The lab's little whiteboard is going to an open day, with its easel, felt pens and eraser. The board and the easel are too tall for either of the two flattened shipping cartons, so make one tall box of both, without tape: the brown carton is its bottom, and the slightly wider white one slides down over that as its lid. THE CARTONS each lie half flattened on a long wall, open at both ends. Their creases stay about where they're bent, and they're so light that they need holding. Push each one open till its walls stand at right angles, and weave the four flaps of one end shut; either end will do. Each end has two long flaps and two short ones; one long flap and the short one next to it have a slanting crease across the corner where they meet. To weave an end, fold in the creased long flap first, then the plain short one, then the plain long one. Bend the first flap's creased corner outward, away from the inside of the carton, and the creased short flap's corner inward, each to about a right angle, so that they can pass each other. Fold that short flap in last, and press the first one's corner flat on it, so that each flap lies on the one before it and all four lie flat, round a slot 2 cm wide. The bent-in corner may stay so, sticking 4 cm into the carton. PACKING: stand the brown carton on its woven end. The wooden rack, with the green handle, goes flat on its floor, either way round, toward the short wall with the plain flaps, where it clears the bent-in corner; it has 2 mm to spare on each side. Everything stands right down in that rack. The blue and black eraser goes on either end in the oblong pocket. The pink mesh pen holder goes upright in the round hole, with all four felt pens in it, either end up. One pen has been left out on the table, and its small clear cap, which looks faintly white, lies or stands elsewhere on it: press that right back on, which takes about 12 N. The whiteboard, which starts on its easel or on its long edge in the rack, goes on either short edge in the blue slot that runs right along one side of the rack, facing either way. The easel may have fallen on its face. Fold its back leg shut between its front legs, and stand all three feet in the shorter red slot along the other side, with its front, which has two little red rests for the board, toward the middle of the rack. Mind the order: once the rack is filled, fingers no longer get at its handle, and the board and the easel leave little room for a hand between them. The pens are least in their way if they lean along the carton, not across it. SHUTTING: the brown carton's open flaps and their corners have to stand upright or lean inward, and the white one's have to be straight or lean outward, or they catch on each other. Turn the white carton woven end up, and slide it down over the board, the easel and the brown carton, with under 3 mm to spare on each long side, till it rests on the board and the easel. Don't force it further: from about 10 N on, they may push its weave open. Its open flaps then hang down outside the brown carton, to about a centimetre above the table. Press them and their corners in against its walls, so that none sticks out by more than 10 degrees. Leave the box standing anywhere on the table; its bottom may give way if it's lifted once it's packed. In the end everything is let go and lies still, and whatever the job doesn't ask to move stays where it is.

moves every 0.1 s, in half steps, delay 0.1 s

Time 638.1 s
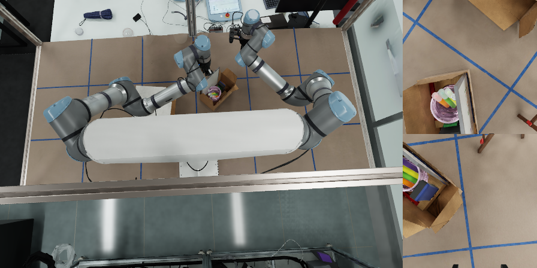C577 R558832461500600498510502600050 L501833424509600498449507586022

R298524578488500502500 L378472522504600458500
R290524580488500502500 L376482522504602458500
R286524582488500502500 L376492522504602458500
R284526582488500502500 L376500522504602456500
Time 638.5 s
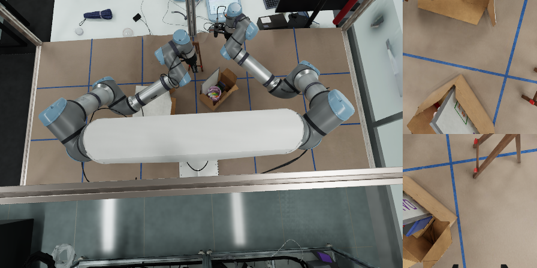C577 R534835471499600494510506599050 L486830427524597492489511599022

R284526582488500500500 L376534522504602456500
R284526580486500500500 L376566522504600456500
R286524580486500500500 L376608522504600458500
R290524578486500502500 L376640522504598458500
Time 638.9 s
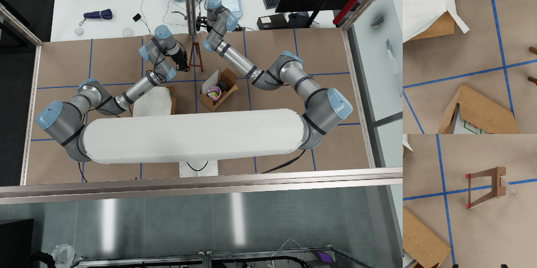C577 R509838482499599489510511599050 L472835429535591480533508594022

R338518556490500502500 L406616518502574468500
R388512534494500502500 L436584512502550478500
R436506514 L462550508502528488500
R466504504 L480524504500512494500
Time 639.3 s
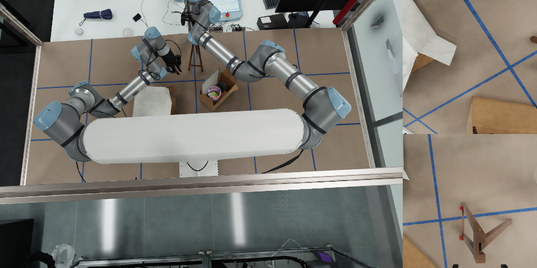C577 R490840489499599485510515598050 L461848431539587470560501580022

R482502500 L490512504
R490502498 L496506502
R492502496 L498502502
R496502496
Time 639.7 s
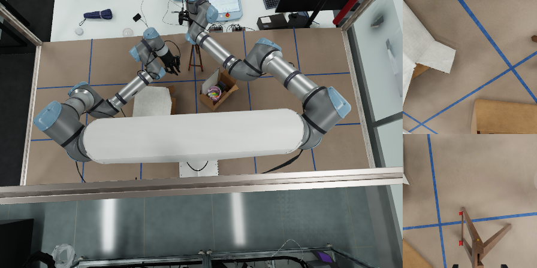C577 R489840489498599485510515598050 L460850431539586469562501579022

R496502498
hold
hold
hold
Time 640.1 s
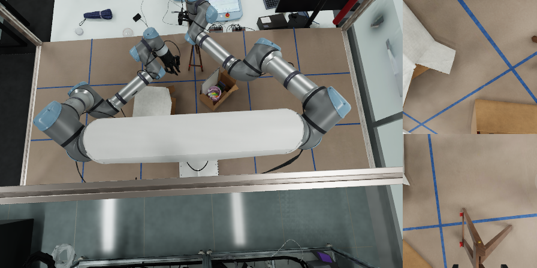C577 R488841489498599484510516598050 L460850431539586469561501579022

hold
hold
R504526498
R504552498
R506570496
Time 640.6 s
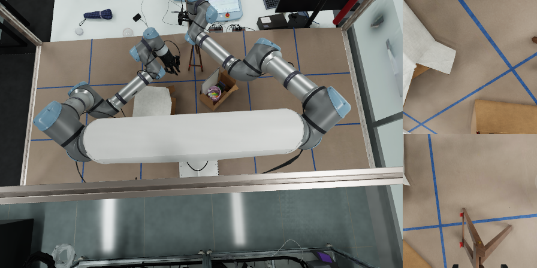C577 R487841489498599485510516598050 L460850431539586469561501579022

R508582494
R508582492
R508578492
R506558494
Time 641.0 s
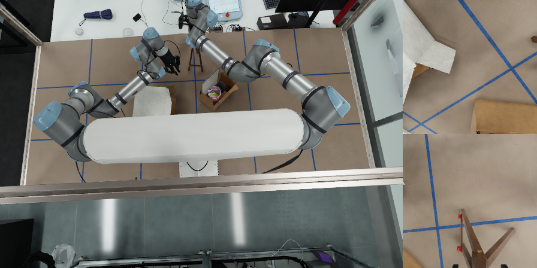C577 R488850488498599485509516598050 L460850431539586469561501579022

R506540496
R504524498
R500510498
R500504500
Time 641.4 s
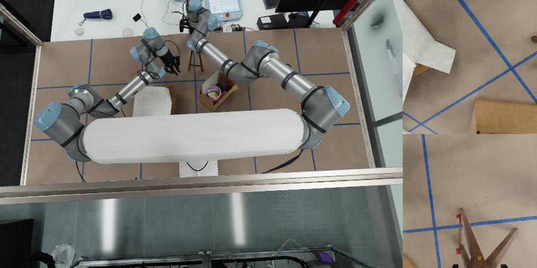C577 R488855487498599484510516598050 L460850431539586469561501579022

hold
hold
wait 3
R500500500500498500460 L500502500500500500538
R500500500500498500460 L500502500500500500538
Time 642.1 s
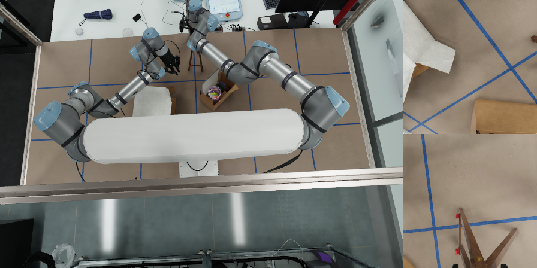C577 R489855487498599485510516598050 L460849431539586469561501579022

R500500500500498500460 L500502500500500500538
L500502500500500500538
R500500500500500500460 L500502500500500500526
R500500500500500500474 L500500500500500500510
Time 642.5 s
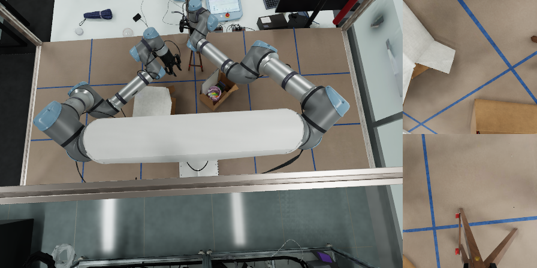C577 R489855487498599485509515598025 L460850432540586469561501579061

R500500498500500500475
R500500498500500500475
R500500498500500500475
R504504500
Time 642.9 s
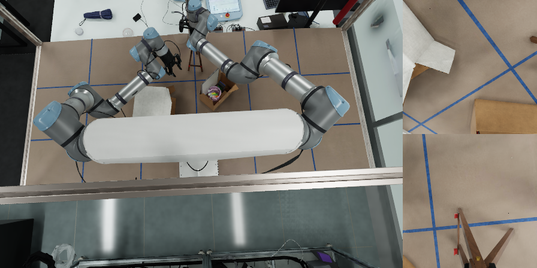C577 R488855487498599485509515598024 L460850432540586469561501579060

R506506500
R506506500
R506506500
R504506500
R504506500
R504492492502500498490
R504480484506500498490
R504468478512500498490
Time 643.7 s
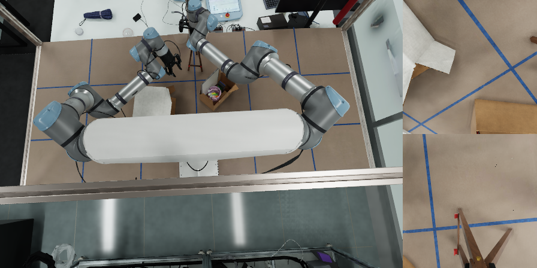C577 R488855487499599485509515598024 L460850431539586469561501579060

R500456472516500498490
R504440458522506502490 L518478510
R510426446524512506480 L534456522
R528406418526526518481 L550434532
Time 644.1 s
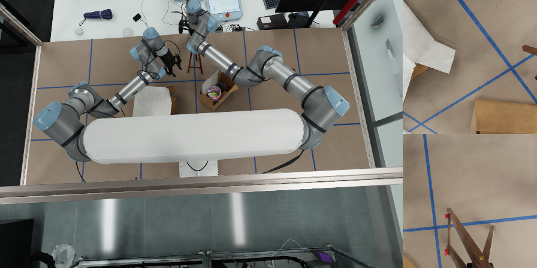C577 R488849483499600492510508599019 L461849432539586469561501579060

R544388392526538530481 L560420540
R558376372526550540490 L566412544
R568366360526556548490 L568410546
R576358354524560552490 L570408546
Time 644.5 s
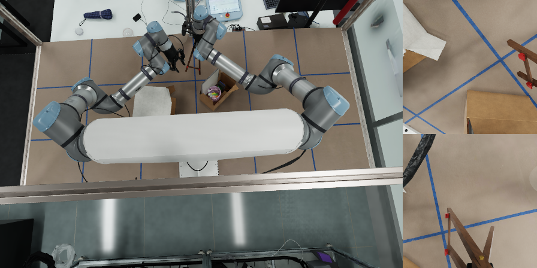C577 R493837470486599504525499597019 L469839436540586469561500579060

R578354354524562554490 L570406546
R578352352524562554490 L570406546
R578352352524562554490 L570406546
R560386388520546542490 L570406546
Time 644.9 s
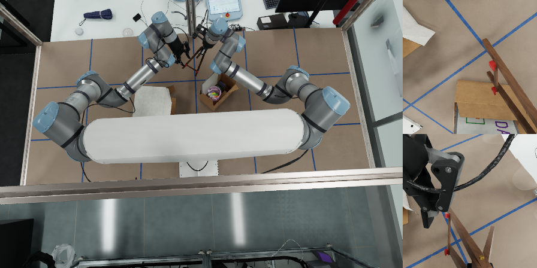C577 R502820453469593520549498587019 L477828442539586469561501579060

R538420420514532530490 L572406546
R522452456508518518490 L572406546
R510474478504508510490 L572406546
R504486492502504504490 L570406546
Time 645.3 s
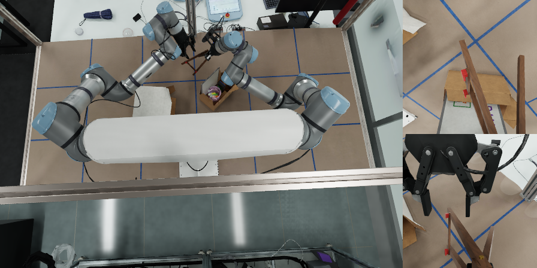C577 R507811443461587530560500580019 L486817447539586469561501579060

R500492498 L570406546
R498496500 L564452526
L558498508
L554542490
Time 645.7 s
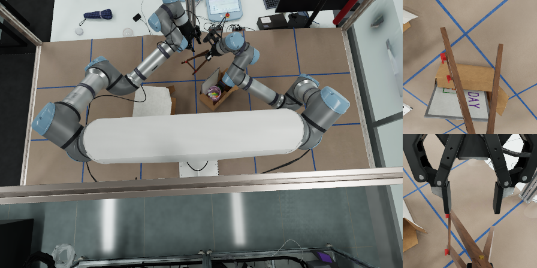C577 R507810443460587531561500579019 L494808451540586469561500579060

L552574476
L550590468
L548600464
L534580472
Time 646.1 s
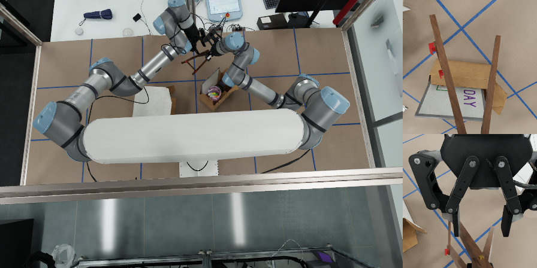C577 R507810443461587531561500579019 L500816449540586469561500579060

L522558480
L512536488
L504520494
L502512498
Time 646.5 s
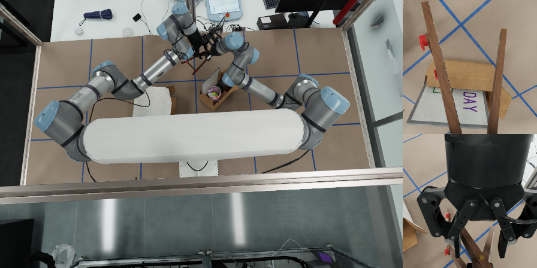C577 R507810443461587530561500579019 L503822446540586469561500579060

L500508500
L498506500
L498504500
hold
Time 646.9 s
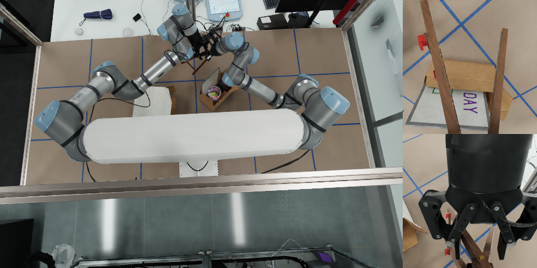C577 R507810443461587530561500579019 L503823446540586469561501579060

hold
hold
hold
L500498500500500500460
L500498500500500500460
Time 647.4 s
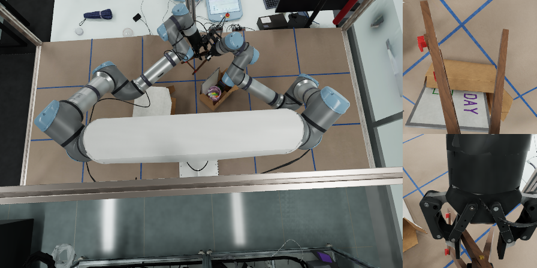C577 R507810443461587530561500579019 L503824446539586469561501579060

L500498500500500500460
hold
L502498500502500500460
R500500500500500500484 L502498500502500500468
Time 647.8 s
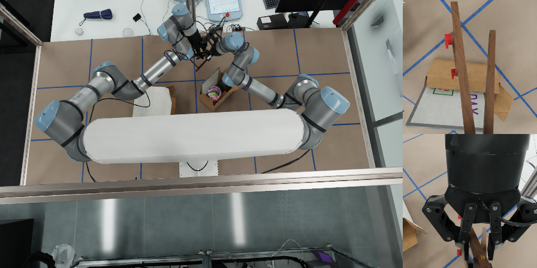C577 R507810443461587531561500579015 L503824446539586469561501579020

R500500500500500500486 L502498500502500500480
R500500500500500500486 L500500500500500500480
R500500500500500500486 L500500500500500500488
L500500500500502500490
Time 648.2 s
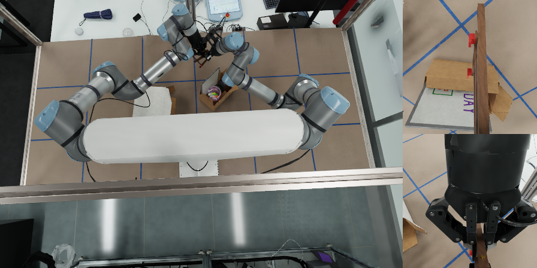C577 R507810443461587531561500579014 L503823446539587469561500579011

L500500500500502500490
L500500500500502500490
hold
hold
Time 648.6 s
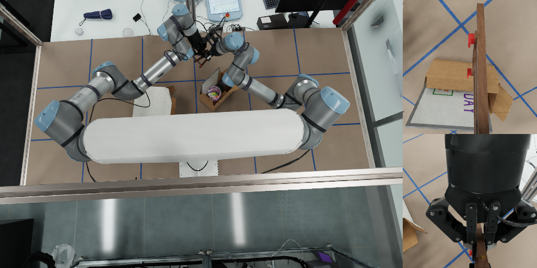C577 R507810443461587530561500579014 L503824446539587469562500579010

hold
hold
hold
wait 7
L500500500500500500526
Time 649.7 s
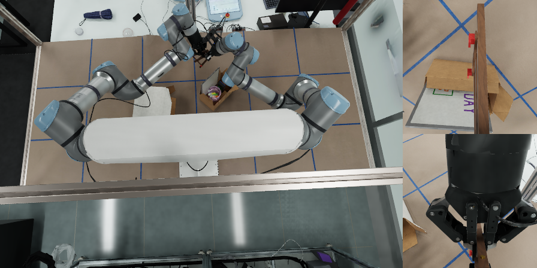C577 R507810443461587531561500579014 L503824446539587469562501579010

L500500500500500500526
L500500500500500500526
L500500500500500500526
L500500500500500500518
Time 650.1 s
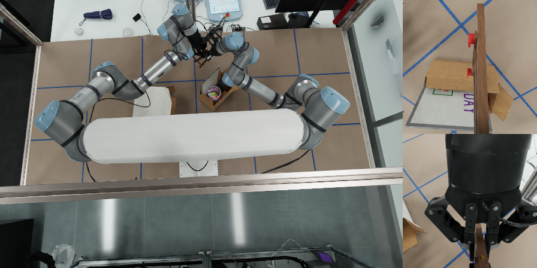C577 R507810443461587531561500579014 L503823446539587469562500579034

hold
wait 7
L484466512
L468430524
L430424514506504494500
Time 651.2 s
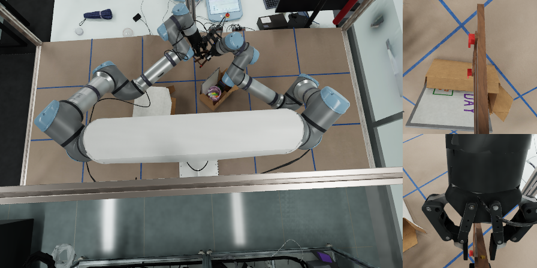C577 R507810443461587531561500579014 L502822447539587469562501579036

L398428500514508488500
L368464468522514480500
L342502444528518474500
L330526424534522470500
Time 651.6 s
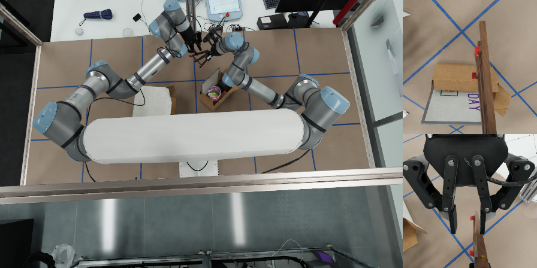C577 R507810443461587531561500579014 L490815446543586472564492576036

L324542412536524466500
R508448490494514500490 L320548404538526466500
R516398480488526500490 L320552402538526464500
R522348470484540500490 L318552400540526466500
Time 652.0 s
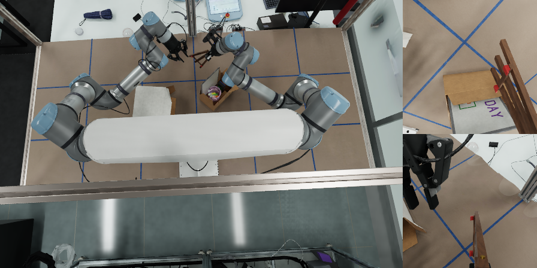C577 R507808442462587530563501578014 L469821436552583480569472567036

R526314462482548500490 L318554400540526466500
R530298458480552498490 L318554398540526466500
R530290456478554498490 L318554398540526464500
R538314446474564498490 L318554398538526464500
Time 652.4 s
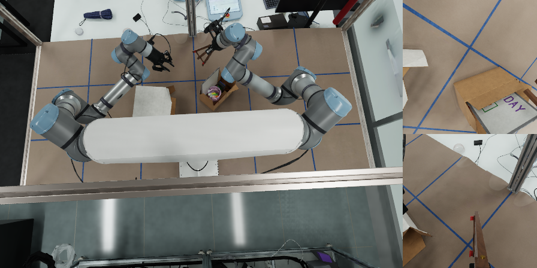C577 R510786438468590530577506563014 L447827425562577487570452553036

R544340438470574498490 L318554398538526464500
R550388428466586498490 L318554400538526464500
R554428422464592498490 L316558400538526466500
R554460420462598498490 L316558400540526466500
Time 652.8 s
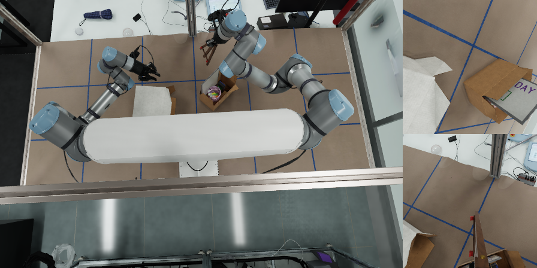C577 R516769431478594527593512535014 L426834413572569492567435536036

R556478418460600498490 L316558400540526466500
R556494418460602496490 L316558400540526466500
R556504416460602496490 L316558400538524466500
R552550420462596496490 L314558400538524464500
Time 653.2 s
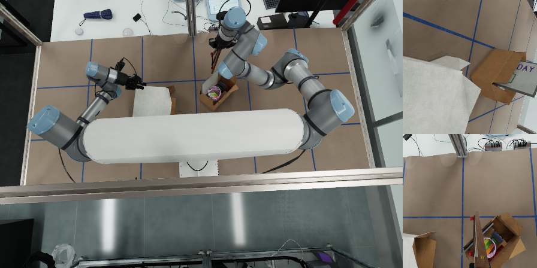C577 R522767421489598517599513492014 L405841401580559494559421517036

R550592424464590496490 L314558400538524464500
R544638430466582498490 L358544422530520474500
R542672436468576498490 L402530446520514482500
R538692440470572498490 L442518468512508490500
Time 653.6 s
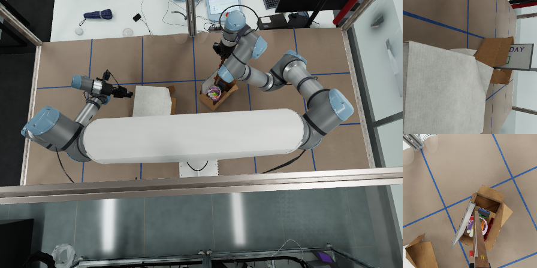C577 R528779413494600505589508455014 L385847391587549494549413500036

R536702442472568498490 L470510484506504494500
R528656456480550498490 L486506492
R520608468486534498490 L492502498
R512562480492518498490
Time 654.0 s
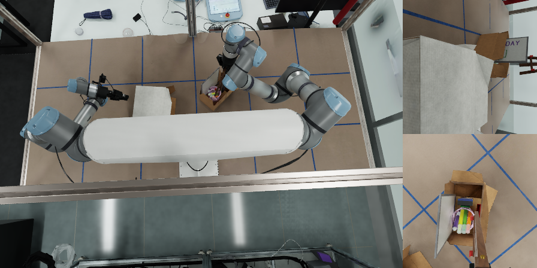C577 R532800407495600496575501434014 L382848389588547493547412496036

R506530490496510500490
R502514494
R500506498
hold
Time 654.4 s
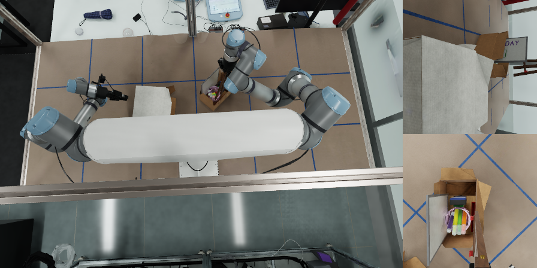C577 R533804406495600495572500431014 L381848389588547493546412496036

hold
hold
hold
hold
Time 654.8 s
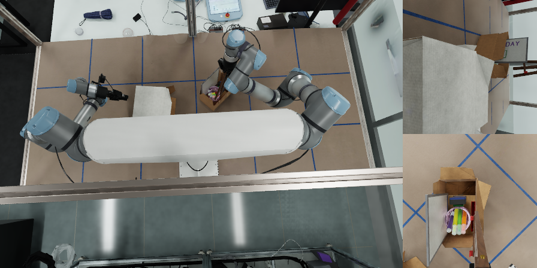C577 R533804405495600495572500430014 L381848389588547493547412497036

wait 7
R500520502506500494490
R498542502510498490490
R498570502510498490490
R496594500508498494490
